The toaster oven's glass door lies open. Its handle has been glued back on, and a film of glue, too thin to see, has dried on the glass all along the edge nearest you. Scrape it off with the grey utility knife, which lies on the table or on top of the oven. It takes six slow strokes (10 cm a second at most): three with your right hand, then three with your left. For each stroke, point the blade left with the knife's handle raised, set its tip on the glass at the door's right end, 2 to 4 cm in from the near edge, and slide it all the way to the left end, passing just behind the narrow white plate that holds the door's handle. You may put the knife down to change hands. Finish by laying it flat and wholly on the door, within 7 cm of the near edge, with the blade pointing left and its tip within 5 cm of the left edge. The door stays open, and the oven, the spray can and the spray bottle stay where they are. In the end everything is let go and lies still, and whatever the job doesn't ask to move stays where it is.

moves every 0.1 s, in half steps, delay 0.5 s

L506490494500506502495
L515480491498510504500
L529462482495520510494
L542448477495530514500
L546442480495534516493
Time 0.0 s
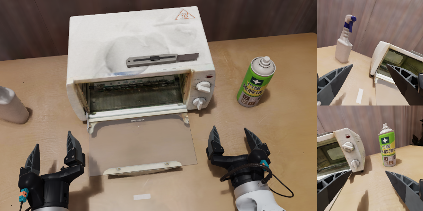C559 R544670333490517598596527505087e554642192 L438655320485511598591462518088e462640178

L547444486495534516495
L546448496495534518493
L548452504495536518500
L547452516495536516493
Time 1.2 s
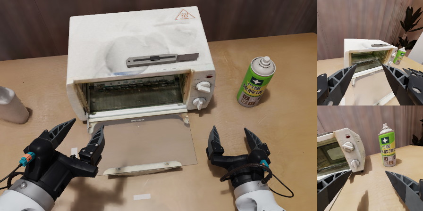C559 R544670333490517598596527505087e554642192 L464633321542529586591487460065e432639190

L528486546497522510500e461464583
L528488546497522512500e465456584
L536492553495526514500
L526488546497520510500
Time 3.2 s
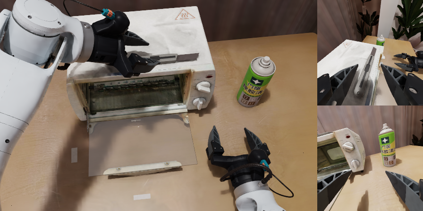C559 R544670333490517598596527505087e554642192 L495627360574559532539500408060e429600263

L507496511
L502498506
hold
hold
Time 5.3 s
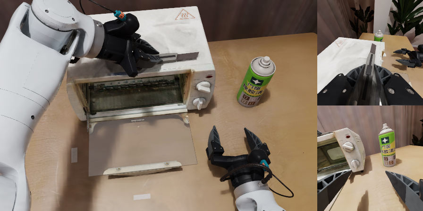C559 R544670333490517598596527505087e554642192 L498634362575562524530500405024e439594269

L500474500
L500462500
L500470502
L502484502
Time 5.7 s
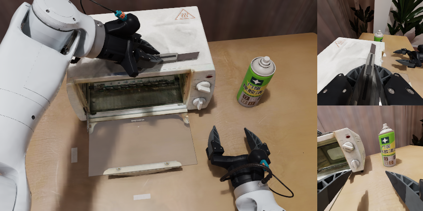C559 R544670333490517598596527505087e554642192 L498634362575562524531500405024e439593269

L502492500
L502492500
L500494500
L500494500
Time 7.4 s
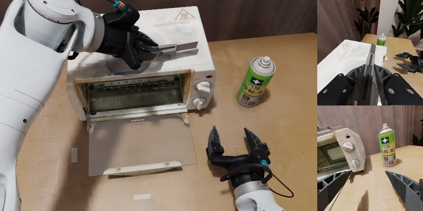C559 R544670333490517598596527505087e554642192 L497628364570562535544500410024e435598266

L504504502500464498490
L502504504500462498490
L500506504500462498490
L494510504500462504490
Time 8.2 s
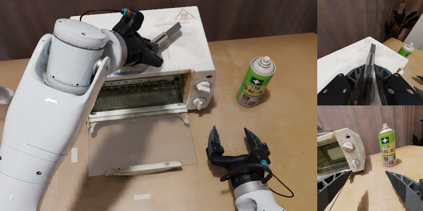C559 R544670333490517598596527505087e554642192 L495629368542561568586498449024e438615257

L502508504498462498490e560510501
L500510504498462498490e552498506
L498506506500462500490
L502502506500462500490
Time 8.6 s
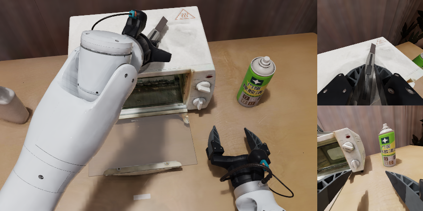C559 R544670333490517598596527505087e554642192 L492629370518561577597501476024e443616257

L500510506498466500490
L500512506498472500490
L496514504500478500490e519480512
L498514502500486500490e503486510
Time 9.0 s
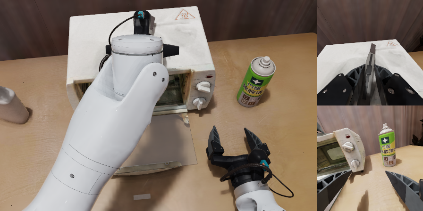C559 R544670333490517598596527505087e554642192 L491630371496561579600500505024e455618257

L496514504500494504490
L498514502500496502490
L500510500
L502506500500498502520
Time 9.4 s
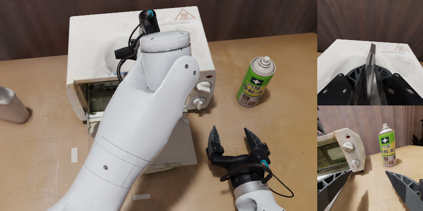C559 R544670333490517598596527505087e554642192 L491632372481562576597498526024e464616259

L502504500500500502520
L502504498500500500517
hold
hold
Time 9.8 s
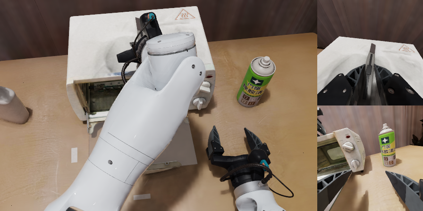C559 R544670333490517598596527505087e554642192 L489634372477561576596499529024e464614260

hold
hold
hold
hold
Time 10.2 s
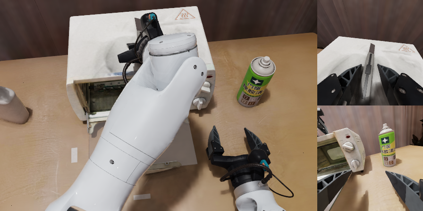C559 R544670333490517598596527505087e554642192 L490634373477561576596499530042e464614260

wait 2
L498486498498504502500
L498472496498506502500
L483452489498514502500
L471440482496522504500
L471456486498514502500
R500488502498500500495 L464478479496518502500
R500474502496498498495 L449494466492526503500e402508490
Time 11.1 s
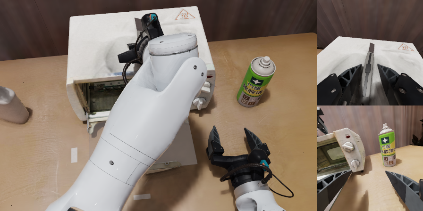C559 R544670333490517598596527505087e554642192 L490632372478562575596501527042e463615259

R500472502 L446494474496518504500e398496496
R502458504498500496494 L448490478497518508500
R500442506492498493494 L460490475496526506500
R499426508494496494500 L444490475495522508500
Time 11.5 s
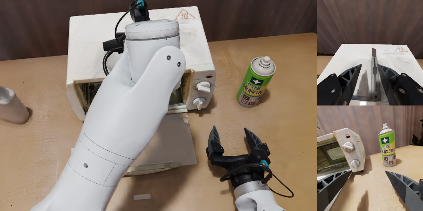C559 R544670333490518598596527505086e554642192 L486624368488564575599504512042e455615259

R497422512496498494494 L448490476495522508500
R495422514494498494495 L454490474498522506500
R491418515494496496500 L448490474498522506500
R495440512 L467494481498516504500e433442483
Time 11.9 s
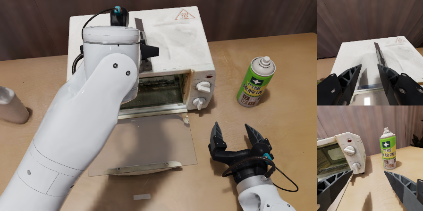C559 R544662334490523597597525505079e554642193 L476624362499568573600506496042e436613257

R489446515496498496494 L461492483498514506500e441442481
R478444520491498493494 L462494477496520506500
R472420528495496492500 L446492476495520508500
R480444519496496496500 L465492483496514504500e458444477
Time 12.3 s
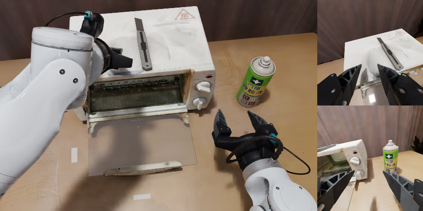C559 R543648336488529595598521506074e554643197 L467624356509571570598508479042e416604253

R474452524496498496494 L463492483496514504500e464448475
R461458531491498493494 L460494477496520504500
R447446540491494493500 L444494475496520506500
R466462527496496496500 L465496483498512504500
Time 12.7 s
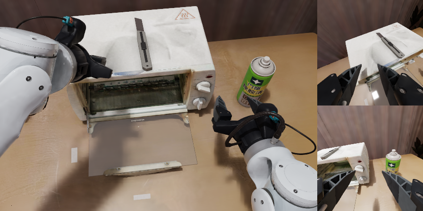C559 R539638339488535593598517506069e553644206 L460624351516573566594510466043e404593248

R466476529495496490495e566482579 L467498483498512504500e480456478
R447482536491496491495e551472592 L468504475494520504500e478448476
R440476543493494489500 L450500476495520508500
R459480531496496494500 L467498487498512504500
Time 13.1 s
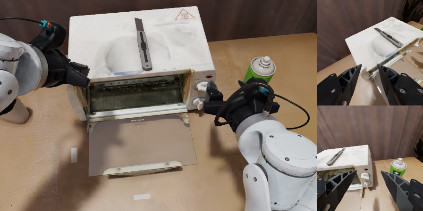C559 R532629344487541590599516507063e552643220 L452623347523576561588511453043e397584242

R460490529494498496500e496476554 L473504484496512504500
R447498536492498493500e485470561 L472510478496520504500
R436496543492496493500 L462512475496520504500
R456496529494496496500 L471508484496512504500e493476487
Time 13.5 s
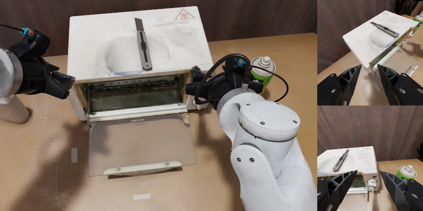C559 R523625351487547588599510509059e560640236 L446624342528579555581511442043e393577237

R458498527494496496500 L477510484496512504500e496478494
R449502536492498495500e486462553 L478516478496520504500
R435500541492496495500e483450561 L470522476494520504500
R460496529496498494500 L479514484496512502500
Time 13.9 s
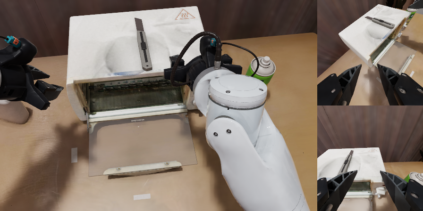C559 R514625357488551585599506510059e558634248 L441627337533581548572511432043e391574234

R460498529496498494500 L483520483496514504500
R445502536492498495500e476450546 L482530474496522504500
R441498537492496495500e478440552 L478536474494522504500
R459494531496498494500 L478544470492524505500
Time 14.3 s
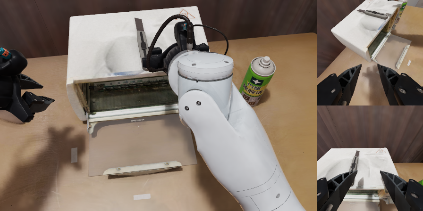C559 R503625364487556582599504512059e553628257 L437631333537584540562510422043e390571232

R468498522496498496500 L483556465492528505500
R479500512 L490544473494520504500
R492498505e513478517 L488546473494520506500
Re523482516 L490550471494526506500
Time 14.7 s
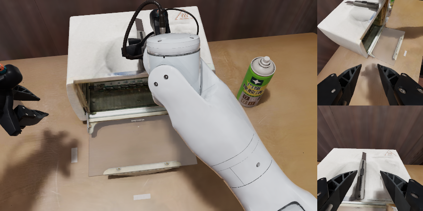C559 R494626370488560579599502514059e548620265 L433636328540586532551509414043e389571232

R506496504 L490548471492520503500
R504498502 L492540477494516504500
L491534481496516504500
Re519486512 L493530481494514502500
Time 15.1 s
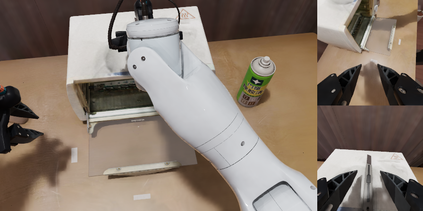C559 R488626373487562577599502515059e546614269 L431645323542588522534507406043e390572233

Re521482514 L495524486496510502500
R506494504 L497518490498508502500
L497514492498506502500
L496512494498506502500
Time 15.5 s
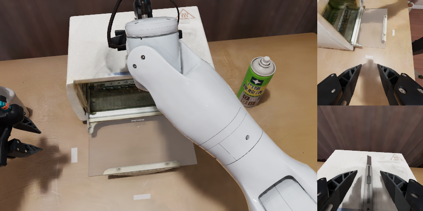C559 R490625373489562578599500514059e548611271 L429654317542590512520504402043e391573235

Re519482512 L497512492498506502500
Re521480512 L499514492498506502500
R506498502 L499514492496506500500
L498508494
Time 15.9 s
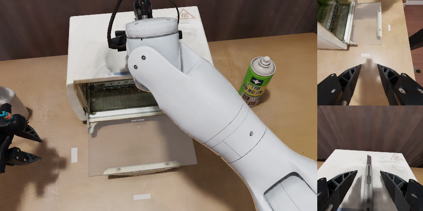C559 R490626373489562578599500515059e551610272 L428658315541591507514502401043e392574236

hold
hold
hold
hold
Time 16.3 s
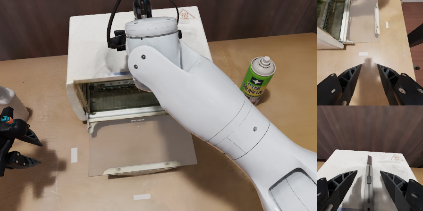C559 R489625373488561578599500515059e552608273 L428661313541591504509500400043e392575237

hold
hold
R500506500
R500510500
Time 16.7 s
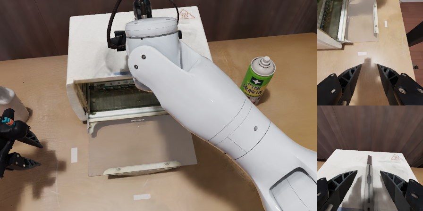C559 R489625373488562578599500515059e552608274 L427661313541591503509500400043e392575237

R500524502
R500534502
R502542500
R502540500e514502499
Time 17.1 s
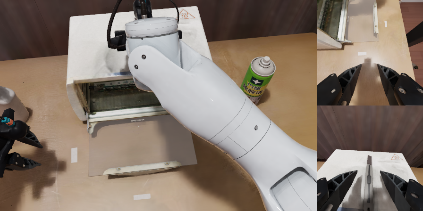C559 R489626373489562578599500514059e553608274 L427661313541591503509500400043e392575237

R502532500e514498501
R502518500
R498506500500498500460
R498504500500498500460
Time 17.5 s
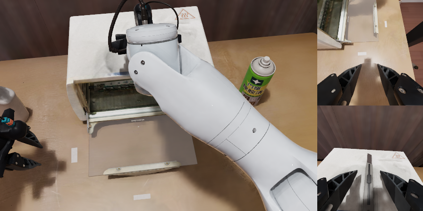C559 R489630374488561578599500514059e553608273 L427661313541591503509500400043e392575237

R500502500500498500460
R500502500500500500475
R500502500500500500479
R498500500500500500479
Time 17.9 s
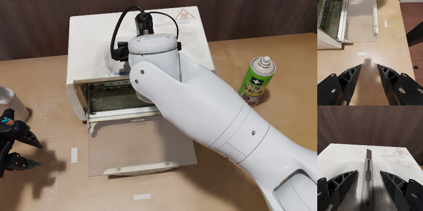C559 R490635374488562578599500515045e555609273 L427661313541591503509500400043e392575237

R500500500500500500479
R500494500
R500484500
R498470500
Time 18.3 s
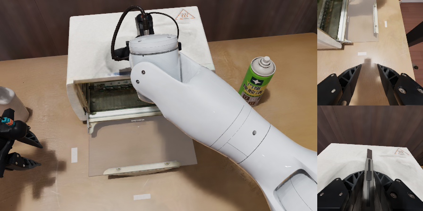C559 R490635374488562578599500515023e555608273 L427661313541591503509500400043e392575237

R496458500
R496468500
R496486500
R496496500
R498496500
R498496500
R498496500
